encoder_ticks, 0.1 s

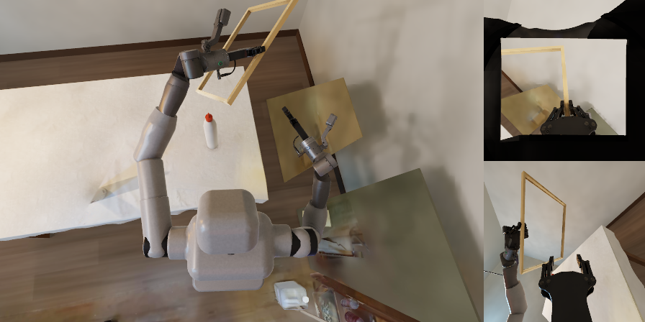R joints 5 24 21 -122 119 43 -33, 495 -222 330, 85 52 3, 26 -38 -89, 59. L joints -99 9 53 -45 -125 52 14, 630 -100 516, 45 -87 -19, -58 -45 68, 12. Camera -3 9 1218, 31 -6 -95, -1 -100 6
2102,2321,2286,659,3402,2539,1675,59,924,2151,2654,1534,631,2635,2202,12

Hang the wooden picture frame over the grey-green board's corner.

2173,2298,2219,644,3449,2446,1577,58,965,2133,2623,1551,582,2578,2214,0
